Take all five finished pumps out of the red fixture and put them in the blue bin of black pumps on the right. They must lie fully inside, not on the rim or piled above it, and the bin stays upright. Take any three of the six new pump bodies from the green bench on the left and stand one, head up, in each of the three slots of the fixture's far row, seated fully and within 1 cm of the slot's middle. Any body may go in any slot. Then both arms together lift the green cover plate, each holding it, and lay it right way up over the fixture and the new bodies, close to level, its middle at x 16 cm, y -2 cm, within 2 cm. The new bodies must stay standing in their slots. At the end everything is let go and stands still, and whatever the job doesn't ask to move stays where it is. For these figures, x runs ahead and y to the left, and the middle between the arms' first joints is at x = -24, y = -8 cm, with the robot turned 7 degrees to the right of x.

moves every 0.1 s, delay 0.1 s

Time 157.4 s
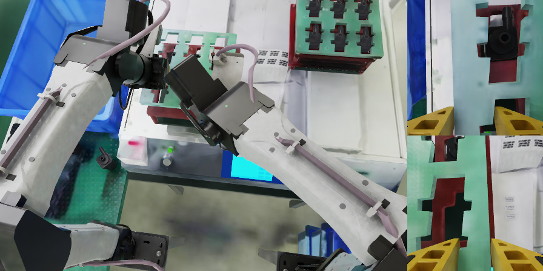C570 R500640315509581558599500484025 L460640333505589545599502485032

R503500499 L500506499
R502499499 L500504499
R502499499 L500504499
R502499499 L500504499
R502499499 L500504499
R502499499 L500504499
R501499499 L499504499
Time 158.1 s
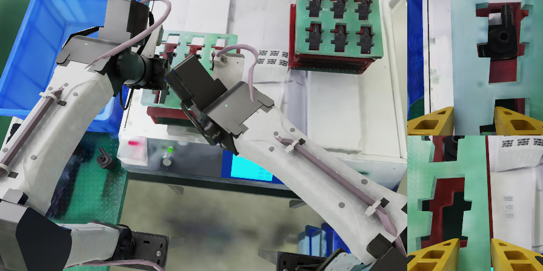C570 R500640315510581557599499484025 L461641333506589545599501484032

R501498499 L499503499
R501498500 L498502499
R501498500 L498501500
R501498500 L498501500
R501498500 L498501500
R501498500 L498501500
R501498500 L498501500
R501498500 L498501500
R501498500 L498501500
R499494503502500500490 L498503500
R497490505 L498506500499499500490
R498493505 L499508500
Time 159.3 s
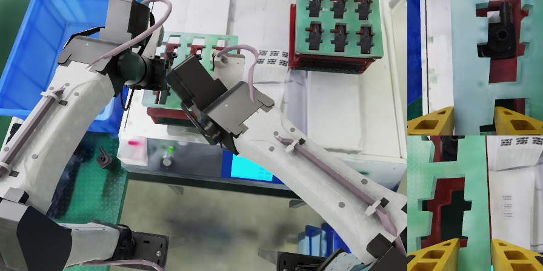C570 R501640315510582557599498484025 L461642332507590544599500484032

R497496505502500499490 L498509500499500499490
R498498504503500499490 L497504500502500500490
R499500501503500500490 L496500499504500500490
R499499500505500501490 L496499498504500501490
